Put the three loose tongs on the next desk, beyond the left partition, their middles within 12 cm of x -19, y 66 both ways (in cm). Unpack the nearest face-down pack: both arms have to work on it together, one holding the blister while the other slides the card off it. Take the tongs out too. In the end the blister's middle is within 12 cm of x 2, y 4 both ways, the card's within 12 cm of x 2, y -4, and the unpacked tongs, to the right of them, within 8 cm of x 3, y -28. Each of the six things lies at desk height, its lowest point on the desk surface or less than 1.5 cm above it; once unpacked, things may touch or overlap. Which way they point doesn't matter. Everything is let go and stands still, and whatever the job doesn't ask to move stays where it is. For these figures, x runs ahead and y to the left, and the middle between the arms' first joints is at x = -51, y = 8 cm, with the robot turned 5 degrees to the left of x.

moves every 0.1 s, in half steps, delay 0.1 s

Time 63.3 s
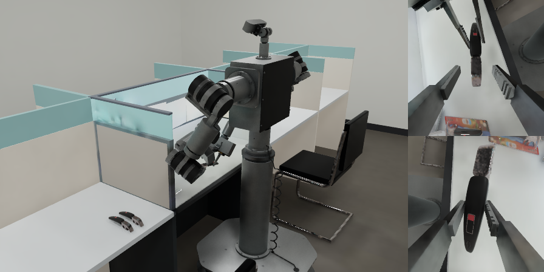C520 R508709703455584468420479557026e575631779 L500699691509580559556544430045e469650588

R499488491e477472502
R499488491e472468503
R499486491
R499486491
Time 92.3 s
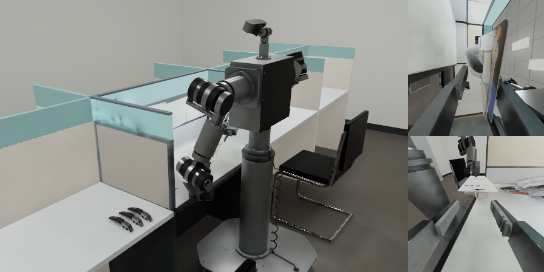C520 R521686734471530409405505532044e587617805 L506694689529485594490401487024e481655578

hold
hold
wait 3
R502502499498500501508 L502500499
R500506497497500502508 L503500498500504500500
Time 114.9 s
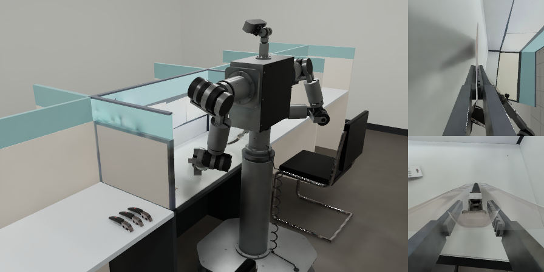C520 R557701799441573535552500586034e664650760 L490713731501531595500405531002e498656606

R486484508491500487490 L498504501500500500514
R486482508493498488490 L500502500500500500519
R488486507493498488490 L500502500500500500516
R489488505493500490490 L500504500500500500519
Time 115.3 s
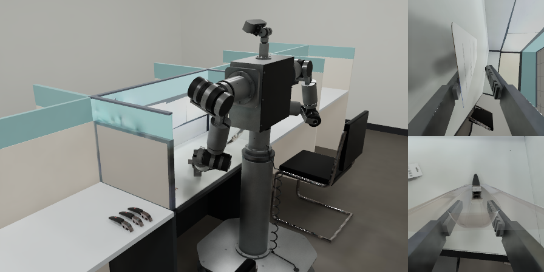C520 R554698801449580530551501586034e655652769 L490715731501531595500405531030e498655607

R491488504494500492490 L500502500500500500516
R497490502496500491490 L500502500500500500518
R500492500497500492490 L500502500500500500515e488498501
R502494496495500494490 L500502500500500500517e487498502
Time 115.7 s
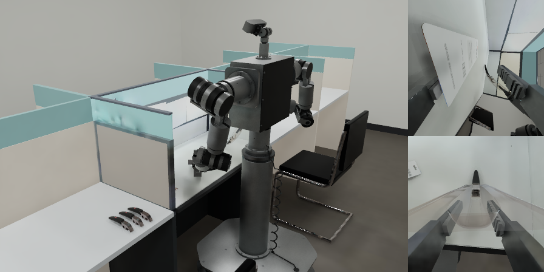C520 R553696802455585527552500586034e647653775 L490715731501531595500405531062e498655607

R505494496494500492490 L498502501500500500515
R505492496496500491490 L497502490
R505492496497500492490 L498500477
R506492495495500494490 L500502473
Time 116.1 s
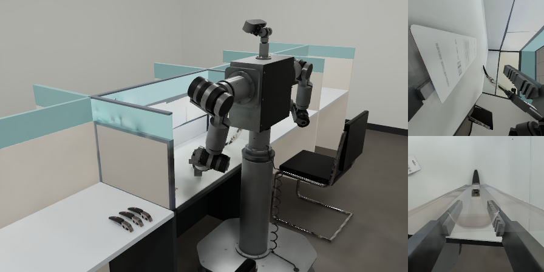C520 R554694801460588524552500586034e643653777 L490714731502530595500405530078e497655607

R508492494495500494490 L500502473
R508494494495500494490 L500502473
R506494495494500492490 L498502474
R508494494495500494490 L498502474
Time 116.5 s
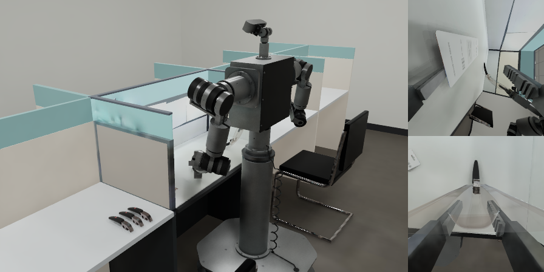C520 R556693800465591521552500586034e640653779 L490715725502530595500405530078e497657600

R510494493496498495490 L500500473
R505498496 L501500484
R504496499500500497490 L499502486
R506494495499500496490 L499502481
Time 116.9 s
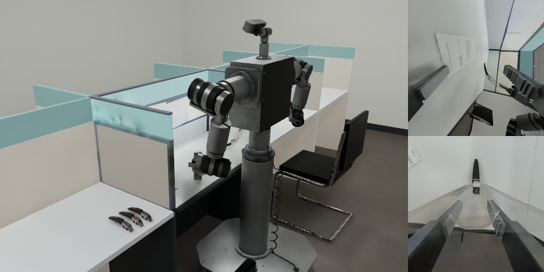C520 R558692799468593519551500586034e638653780 L490714720502530595500405530078e497658594

R505496496 L499502486
R503492498 L499498486
R503488498 L500494483
R503488498 L499496486
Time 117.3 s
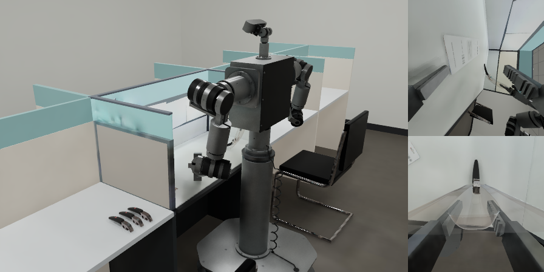C520 R559690798470594518551500586034e637653781 L490714717502530595500405530078e497659591

R503492498 L500498490
R500486500 L501492487
R497476502 L500484483
R497480502 L499490486
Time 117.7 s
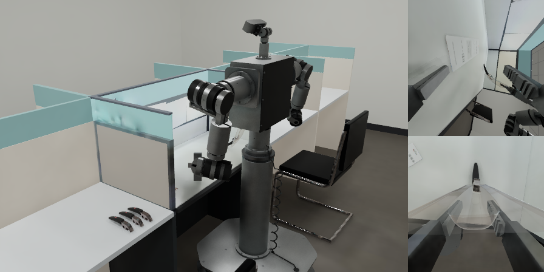C520 R559687798470594518551499586034e635652782 L490712714502530595500405530078e498659587

R494482502500500503490 L499488488
R491478504 L499478488
R494484502 L501486492
R498494501 L502498496
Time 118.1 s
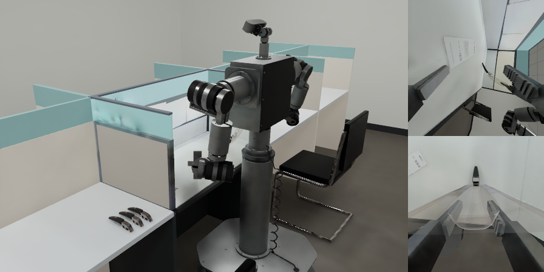C520 R558683799469593518551500586034e632652784 L490708712502530595500405530078e499660583

hold
hold
hold
R503506498
R506514495499500496490
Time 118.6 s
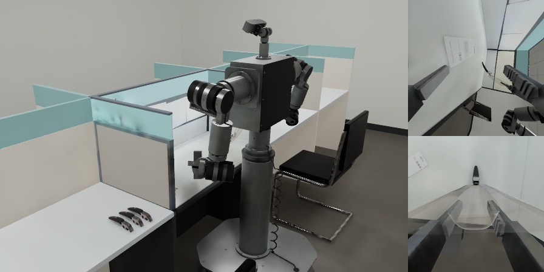C520 R558683798469593518551500586034e632652784 L490708712502530595500405530078e499660582

R508518494497500492490
R508518494495500494490
R508518494496500495490
R508516494496500495490
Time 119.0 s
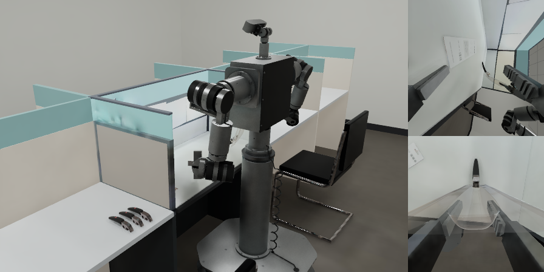C520 R559686798473595516551500586034e632652783 L490708712502530595500405530078e499660582

R509514496496500495490
R509514496498500494490
R512510493498500494490e504494512
R511506492496500495490e505492514
